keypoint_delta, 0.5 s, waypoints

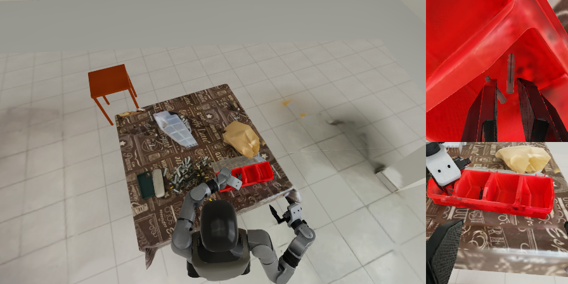R 295 970 279, -42 29 86, 91 4 42, 82. L 61 1103 423, 2 99 13, -44 13 -89, 15. Camera 1126, 0 85 53, 100 0 0

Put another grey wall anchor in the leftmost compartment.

R500500500500500500500500500 L489436496495501491499502499
